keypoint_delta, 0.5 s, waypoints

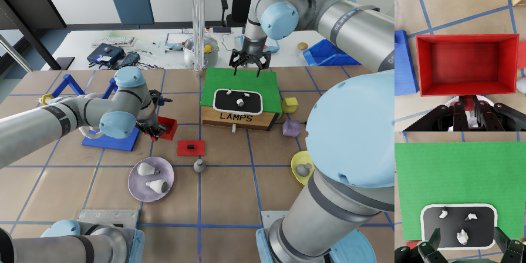R 191 478 597, 0 100 0, 99 0 -15, 88. L -194 613 385, 0 100 0, 96 0 -28, 15. Camera 750, -2 83 55, 100 2 0

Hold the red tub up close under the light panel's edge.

R500500501500500497500500499 L500496504485500504515500496
